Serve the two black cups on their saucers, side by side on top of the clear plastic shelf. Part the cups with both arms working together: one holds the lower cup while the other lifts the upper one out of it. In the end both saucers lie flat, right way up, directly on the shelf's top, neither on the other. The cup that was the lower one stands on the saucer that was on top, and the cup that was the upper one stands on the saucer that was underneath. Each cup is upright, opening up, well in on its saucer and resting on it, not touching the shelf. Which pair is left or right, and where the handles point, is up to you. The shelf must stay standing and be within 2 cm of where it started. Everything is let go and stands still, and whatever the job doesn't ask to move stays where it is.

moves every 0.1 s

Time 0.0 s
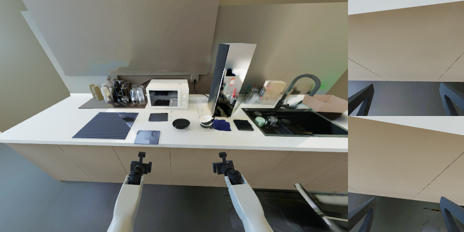C536 R579690362503562578599489505089e576657210 L439687362491561579599515499089e447657210 E500536

R500492498 L500492498 B500500498 E501501
R500480498 L498482497
R499461493 L497463493
R499446490 L497451488
R500434487503498501500 L499440487501502499500
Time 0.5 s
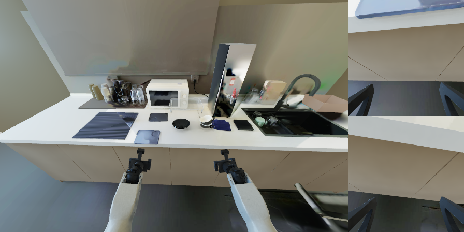C536 R578679359503563578599489505089e577657209 L440674359492561579599515499089e446657209 E500536

R501431485503496502500 L501435487502504499500
R502430481505492503500 L512436489505509497500
R502430479507488504500 L522439490507513495500
R503432476509484505500 L530443490508518494500
R504432475510480505500 L536443491509522494500e446485504
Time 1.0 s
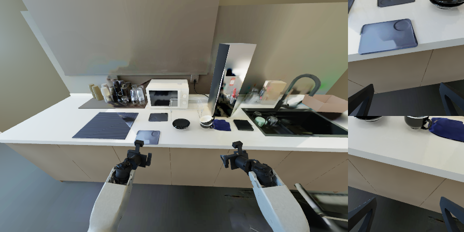C536 R577645349483555581597497522089e592654204 L450645353512555583598507481089e433655207 E500536

R505434475511481505500 L537441493510521493500e452485510
R502436476510481505500 L538444493510522493500
R499448480508484504500 L528453496508517495500
R499460485507488503500e537482497 L519462498507512496500
R499477491504493502500e527486497 L511479500504507497500
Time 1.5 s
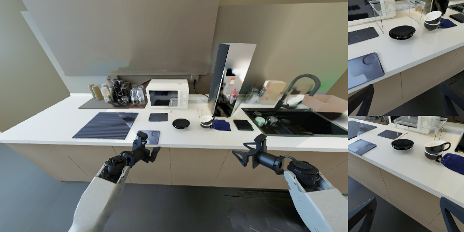C536 R578616338453539579586501550089e614646200 L468619348547538580586500450089e416649212 E500536

R500490495501497499500 L504490501502503499500e483492506
R500495499 L499496502e485493504
R499497500 L497498502
R499497500 L496499503
R499497500 L497498502
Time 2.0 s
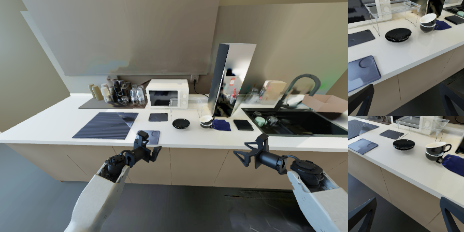C536 R579615338453539579586500551089e618644199 L470619348549538579585500448089e412647213 E500536

R499497500 L497498502
R499497500 L498499502
R499497500 L498499501
R499498500 L498500501
hold
hold
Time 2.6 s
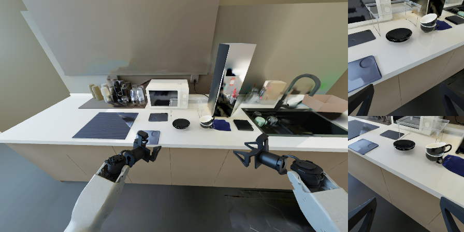C536 R579614337452539579586500552089e618644200 L469619348548538579585500448089e413647214 E500536

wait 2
B505499499
B509498500
B514497500
B518496500
B519495500
B520495500
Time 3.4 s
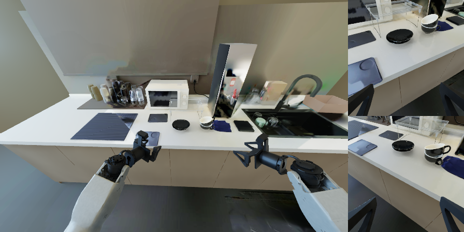C536 R582613340452539579585500552089e622643202 L473617350548538579586500448089e417646215 E500536

B520495500
B520495500
B520495500
B520495500
B520495500
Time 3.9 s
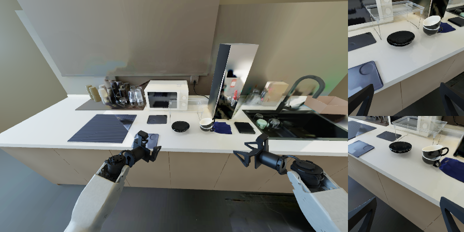C536 R583615339452539579585500552089e623645201 L473620349548538579586500448089e417648214 E500536

B520495500
B519494500
B519494500
B519494500
B520495500
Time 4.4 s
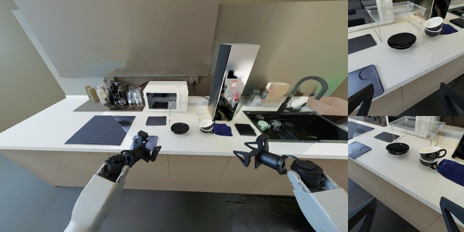C536 R581615339452539579585500552089e620645201 L471620350548538579585500448089e415648214 E500536

B520495500
B520495500
B520495500
B520495500
B520495500
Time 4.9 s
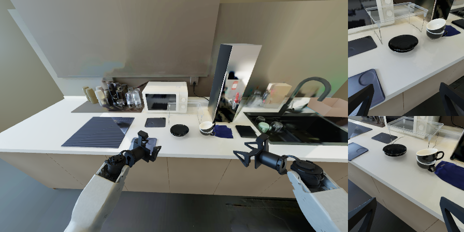C536 R577618337452539579585500552089e617647199 L468622347548538579586500448089e412651212 E500536

B520495500
B519495500
B519495500
B519495499
B519495500
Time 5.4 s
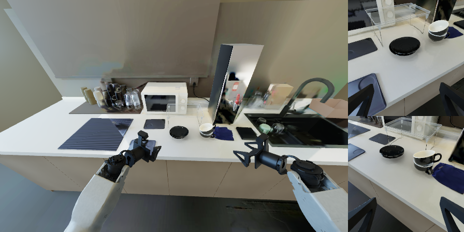C536 R582616338452539579585500552089e622645200 L473620349548538579586500448089e416649213 E500536

B520495500
B520495500
B520494500
B520494500
B520494500
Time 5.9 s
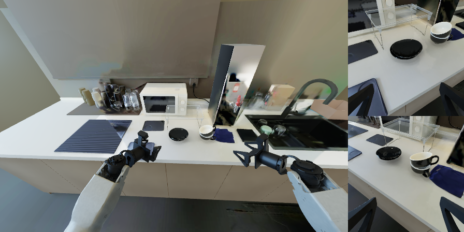C536 R580615336451539578585500553089e621644199 L471619346548538580586500449089e415648210 E500536

B520495500
B520495500
B520495500
B519495500
B519495500
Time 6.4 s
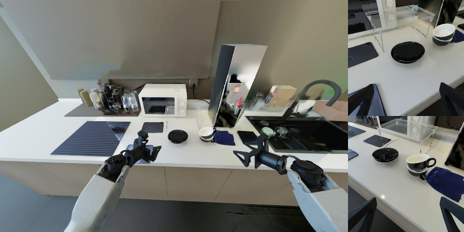C536 R581614341451539578585500553089e623644204 L472619351547538580586500449089e417647215 E500536

B519495500
B519495500
B520495500
B520495500
B520495500
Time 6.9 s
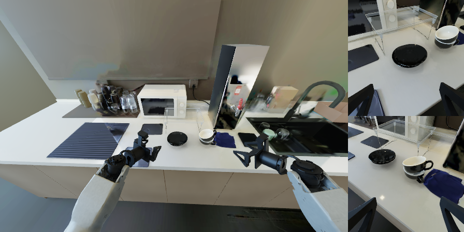C536 R580612340452539579585500552089e621641202 L471616350548538579586500449089e415645214 E500536

B520495500
B520495500
B520495500
B520495500
B519494500
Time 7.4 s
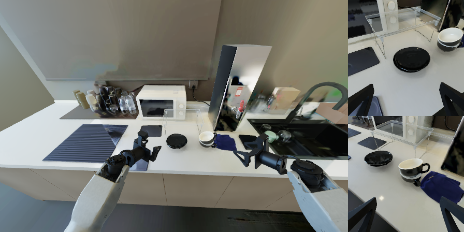C536 R580615337452539579585500552089e620644199 L471619347548538579585500448089e414648212 E500536

B519494500
B519494500
B520495500
B520495500
B520495500
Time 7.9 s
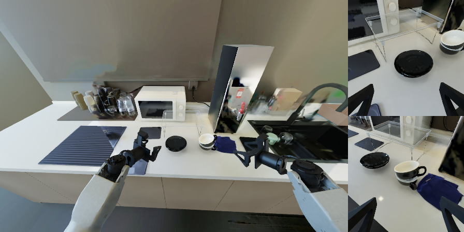C536 R584614334452539579586500552089e623644196 L474619345548538579585500448089e418647210 E500536

B520495500
B520495500
B515496500
B510497500
B505498500
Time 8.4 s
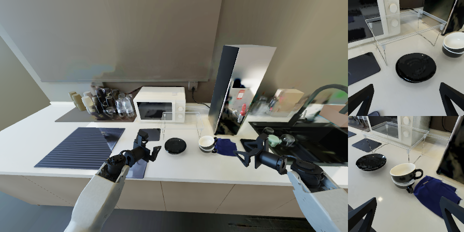C536 R582616338453539579586500551089e621645200 L472620350549538579585500447089e415649215 E500536

hold
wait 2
R494501501502498497500
R487503502504497494500
R471508503508494486500
R461509504512492480500e531482509
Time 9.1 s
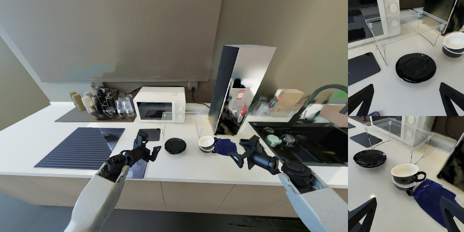C536 R573620339453539579582485555089e624643202 L472620350549538579585500447089e415649215 E500536

R451510504514489476460e536478518
R450509507517489473460
R449508508517489472460
R450507509517489473474
R450507510516488472490
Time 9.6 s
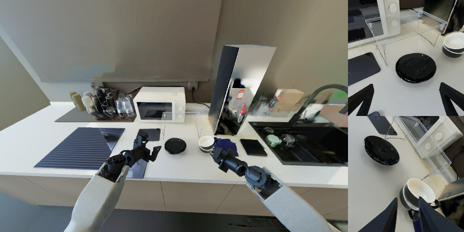C536 R547626340455539580553439559029e636636215 L472620350549538579585500447089e415649215 E500536

R448508511515488470500
R446513512511487466500e500488572
R440517512509486461500e492487585
R436521513507485456500e483484598
R432525515505484451500e473480610
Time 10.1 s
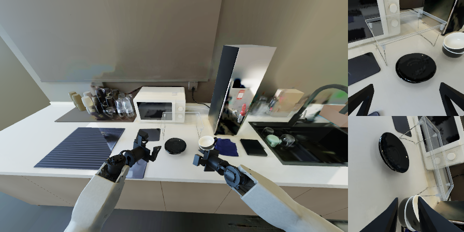C536 R532632342457546577522422559028e636633233 L472620350549538579585500447089e415649215 E500536

R433533521504485452500e464484607
R433540526504486453500e455488602
R440546533504489460500e451496585
R448549538504491467500e449503568
R459542536504494475500e454506550
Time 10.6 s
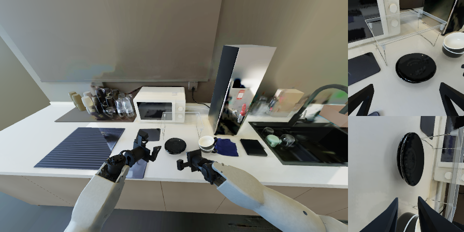C536 R517646349467559574487420558028e627633252 L472620350549538579585500447089e415649215 E500536

R470530529503496484500e463508530
R484510516501498495500
R497497505
R503499502
hold
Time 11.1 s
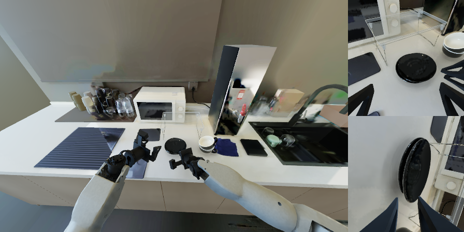C536 R511651355471561574478421557028e618635259 L472620350549538579585500447089e415649215 E500536

hold
hold
R499503503
R498506507501501499500
R495511512
R493516517e481512497 Le486493501
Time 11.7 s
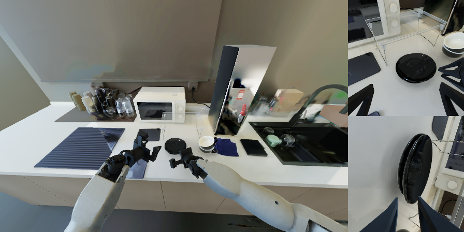C536 R511654358472560575478420556028e617636259 L472620350549537579585499448089e415649215 E500536

R491517515e479513496 Le482491502
R491515512
R492512506
R496507504
R498502501500500500472 Le486492502
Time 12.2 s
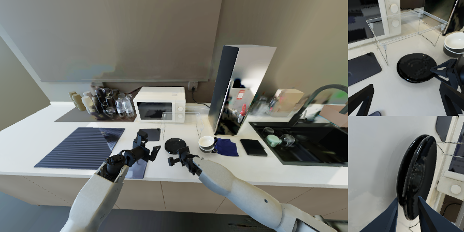C536 R509658364472560575478420556028e611639259 L472620350548538579585500448089e411647215 E500536

R498501500500500500472 Le486492502
R498500499500500500487e497503497
L498499501
R498501499
hold
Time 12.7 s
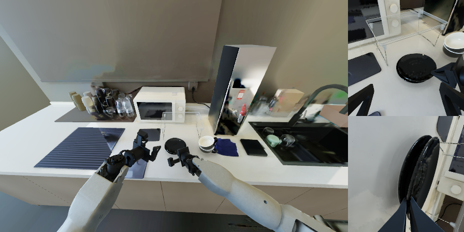C536 R508659363472560575478420556005e610640259 L472620350549538579585500448089e408645215 E500536

hold
hold
R499498499
R499496498
R502487495 L501502499502502504500
R506480492 L503504499503503507500e471481505
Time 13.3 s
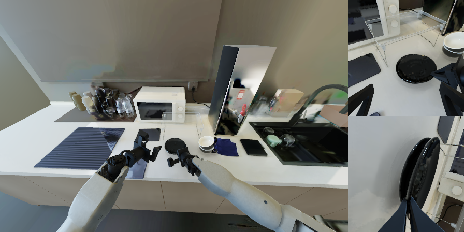C536 R508658361472562573477422558005e611640258 L473621350549537579584502446089e405643216 E500536

R515466487503501501496e514497492 L505509498506506516500e456470509
R526457486505503501496e521496487 L505512498509509522500
R535447487507505501496 L506514498512512528460
R537448486506504501496 L508516497512513530460e458460521
R535441498507504501496 L508517497512513531460e464461524
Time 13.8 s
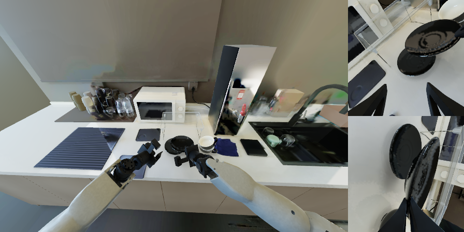C536 R520639353474560576481420556005e620637255 L479629347547544577564543437045e387628223 E500536

R533439507507505501496e512492501 L507514499513513531475
R527448525507505501496e499497507 L506512501513512529491
R519458536507504502496 L505511502513512528500
R514479549504502501496 L507512501513512528500
R515489561503502500496 L506513502513512528500
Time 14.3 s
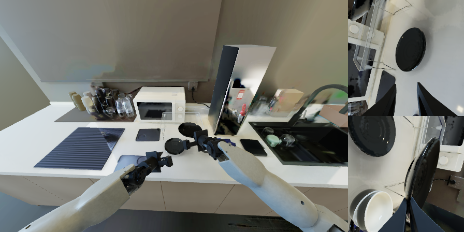C536 R532623367478555580485417553005e621633260 L484639344540550577516579441028e378616234 E500536

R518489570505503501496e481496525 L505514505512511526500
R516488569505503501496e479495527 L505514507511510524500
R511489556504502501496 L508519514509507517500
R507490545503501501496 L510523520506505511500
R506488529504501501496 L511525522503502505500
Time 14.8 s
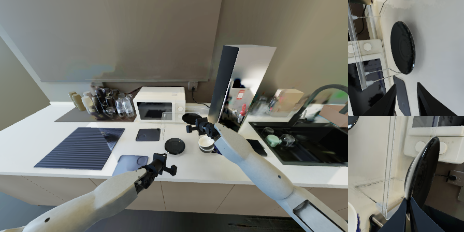C536 R539623394480554582488416552005e614631270 L487650350534550579481586454028e380615242 E500536

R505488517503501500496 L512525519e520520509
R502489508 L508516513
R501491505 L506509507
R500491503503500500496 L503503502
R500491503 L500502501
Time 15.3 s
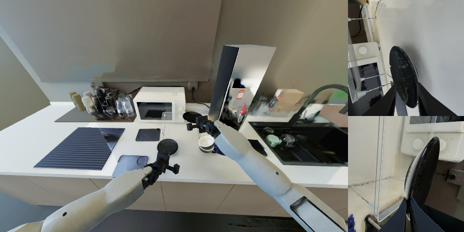C536 R539623397481553582488415552005e613630272 L490656355535550579480587454028e385620245 E500536

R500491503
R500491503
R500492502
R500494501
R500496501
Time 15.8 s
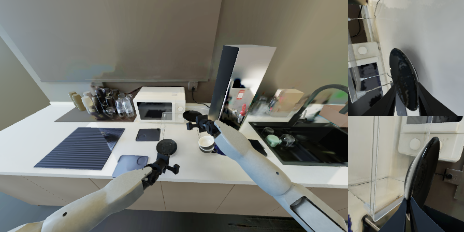C536 R539621397480552583488414550005e613630272 L490656355535550579480587454028e385620245 E500536

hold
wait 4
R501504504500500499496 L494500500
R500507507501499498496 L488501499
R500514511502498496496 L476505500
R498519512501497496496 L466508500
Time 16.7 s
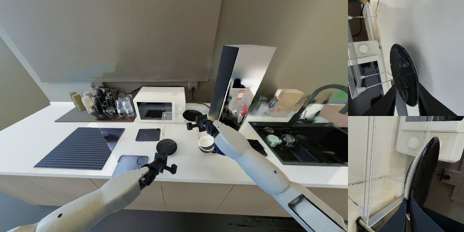C536 R540623401481550585484413547005e612630272 L485656355536549580481587455028e383619243 E500536

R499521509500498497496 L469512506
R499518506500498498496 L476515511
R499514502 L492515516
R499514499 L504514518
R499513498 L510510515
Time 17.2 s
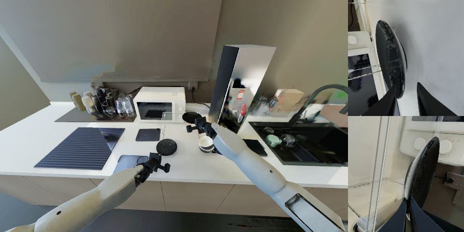C536 R540630404480550585481413546005e611631272 L478664361534551579480586453028e382618242 E500536

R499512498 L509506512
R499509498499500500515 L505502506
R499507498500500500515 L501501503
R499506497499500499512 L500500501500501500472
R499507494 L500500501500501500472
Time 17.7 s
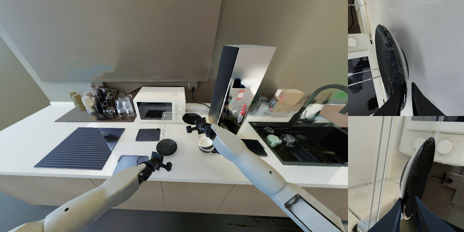C536 R540630404480548585481413545018e611631272 L480665363535550579480586454013e385620244 E500536

R501503487497500501500 L499500500500500500487
R502499480498500502500 L499501499
R503492468497500509500 L500496497
R506493459495500515500 L499491496
R510501456492500520521 L500476491
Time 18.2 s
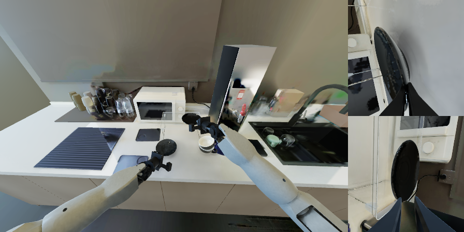C536 R540620395474544586493411544018e615633266 L480664362535551579480586453005e384619244 E500536

R507512469492500514521 L501478494
R508515470491499515512 L503468493502499499496
R505514477492499512500 L502474499503499499496
R519515476490500515500 L507457493504499499496
R512520480490498512500 L503466496504499500496
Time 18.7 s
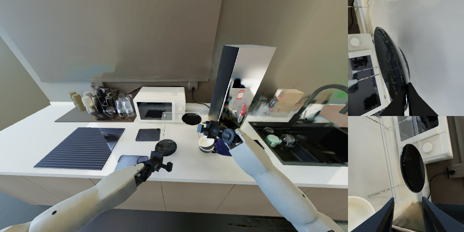C536 R547618382460542581521418553039e617640252 L481655356533554577481584449005e381616243 E500536

R524524477487499515500 L506452491504499499496
R513524480489497512500 L503465497503499499496
R526526477486498516500 L506451497504498499496e498494504
R531530469481496523500 L506438498504496500496
R544531467479498526500 L510431509505496499496
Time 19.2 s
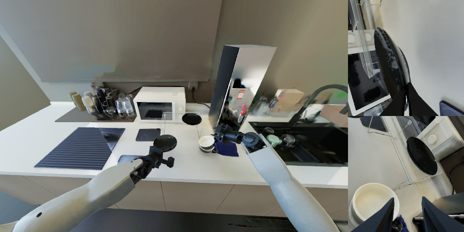C536 R562623372443541571543442569039e619644238 L482637352528556578482583447005e379612246 E500536

R541537465478498526500 L512432523506498498496
R538542465476498524500 L507450545505497499496
R535543466474498522500 L507466556505498499496
R526545474476499516500e507500479 L508480566504498499496e535515538
R519546482480500511500e506498486 L510487569503499499496e539515538
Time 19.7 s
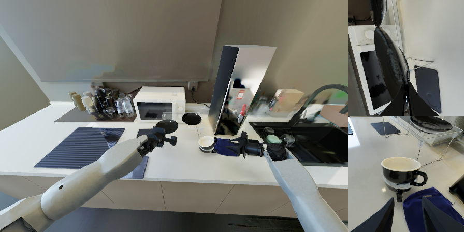C536 R580636360429540557557486581039e620646225 L484622371525554581484584449005e387613260 E500536

R502547490486498507500 L512490566503499499496
R491545498491498504500 L511488562503499499496
R485536501495498502500 L508485545504499499496
R484527501498498502500 L505485532504499499496
R491514500 L504488516504500499496
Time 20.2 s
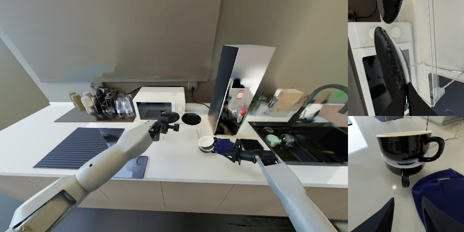C536 R579656360426543552557500582039e617647225 L488622396524553581486585449005e401615275 E500536

R495507498 L502490508503500500496
R496504496 L501490503
R496505496 L501490503
R497505495 L501489504503500499496
R497505495 L501490503503500499496
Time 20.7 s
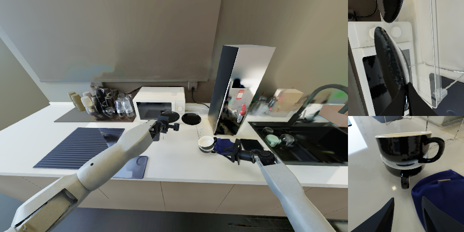C536 R579656361426543552558500582039e616648225 L488622397524553581486585449005e402615275 E500536

R498504496 L501491503
R498502497 L501494502
R498501498 L501497501
hold
hold
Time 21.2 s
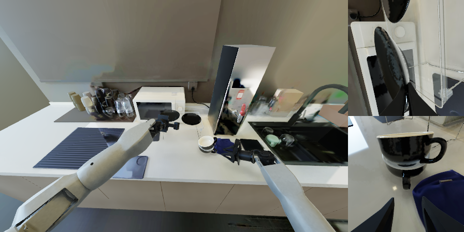C536 R578656360425543551557501582039e616648225 L488620398524551582486586451005e402615276 E500536

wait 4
L500504503500501501496
L501507506501501502496
L501515512501502503496
L503521516501502504496
L503522513501502504496
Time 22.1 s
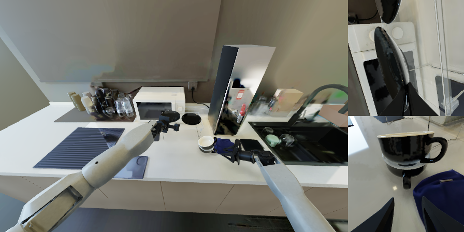C536 R578656360425543551557501582039e616648225 L489626403525550583481586453005e404616277 E500536

L502520510501501503496
L501515505
L500512502
L500511500
L500511499
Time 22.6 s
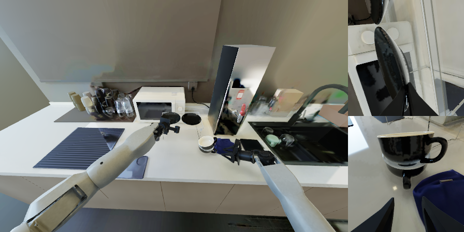C536 R578656360425543551557501582039e616648225 L489631405524550583479587455005e406617277 E500536

L500510499
L500508499
L500506499499500500515
L499504499499500500515
L498502493499500500512
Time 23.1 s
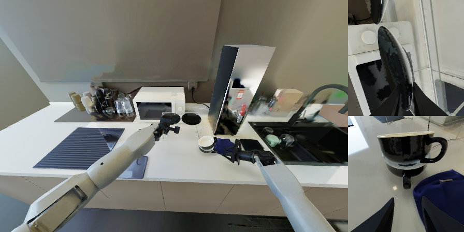C536 R578656360425543551557501582039e616648225 L490631405525548584479587456017e406618276 E500536

L496501486
L495495472495501495500
L490488464492502491500
L498493457486504486500
L508499455481505482500
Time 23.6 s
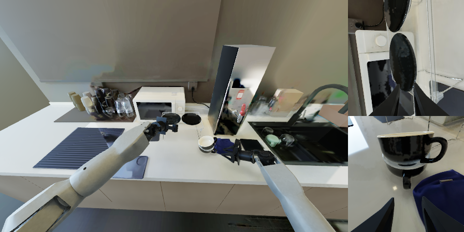C536 R578656360425543551557501582039e616648225 L489620391537550578493585448018e400617271 E500536

L526508460477507480522
L540515466475509480522
L549519472473509481511
L552520474472509482500
L553518475470508485500
